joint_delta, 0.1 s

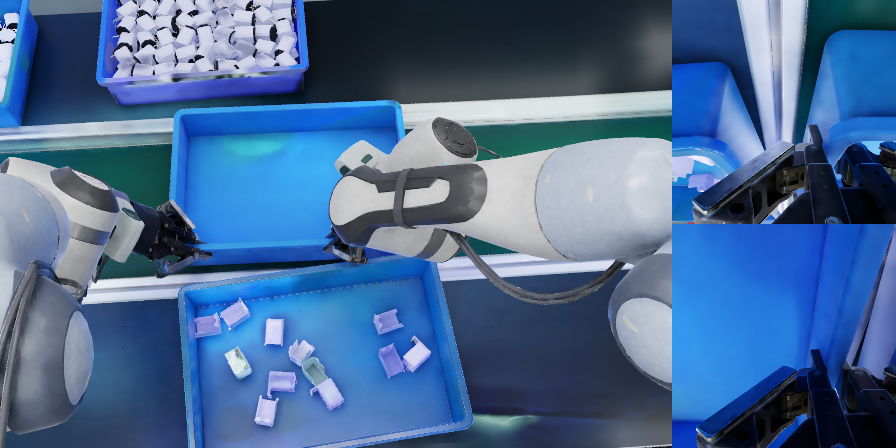R joints 2 28 28 -125 34 159 -95, 505 2 71, 1 46 -89, -100 1 0, 12. L joints -15 23 14 -128 -65 128 141, 512 216 65, 0 -63 -77, 100 0 0, 11. Camera 51 31 1081, 44 -4 -90, -8 -100 0

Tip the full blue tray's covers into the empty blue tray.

R503493496501494490507492 L500500500500500500500492
